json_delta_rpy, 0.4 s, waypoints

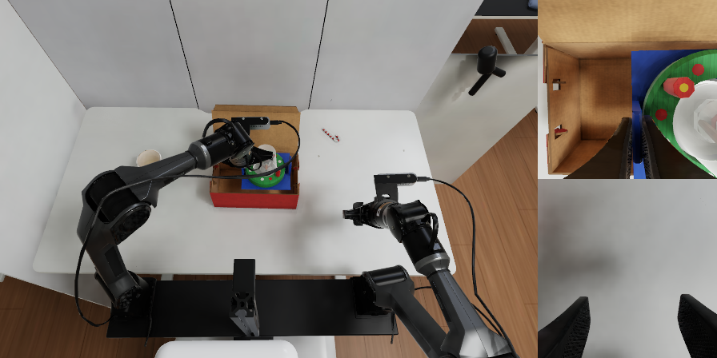R 172 -292 171, 43 0 -90, 0 -100 0, 61. L 325 34 171, 34 0 -94, -2 -100 0, 6. Camera -143 -25 933, 48 -2 -88, -1 -100 1

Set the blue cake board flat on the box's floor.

{"right": {"position": {"x": 0.0, "y": 0.0, "z": -0.1}, "grip": 0.60}, "left": {"position": {"x": 2.5, "y": -2.3, "z": -49.6}, "rotation": {"roll": -0.1, "pitch": -0.5, "yaw": -0.3}, "grip": 0.00}}
